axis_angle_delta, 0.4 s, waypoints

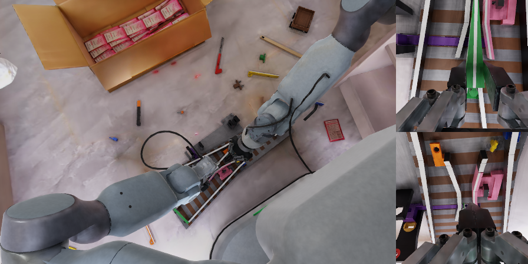R 225 31 70, -3 50 -87, -100 -6 0, 0. L 225 129 61, 2 -26 -97, -99 -11 1, 18. Camera 151 199 1089, 21 -14 -97, -55 -84 0

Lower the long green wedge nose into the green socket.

right position: 0.0 0.0 0.0; rotation: 0.25 0.10 -0.96 0.1
left position: -0.1 0.1 -0.2; rotation: 0.84 0.01 -0.54 0.2; gripper: 0.0
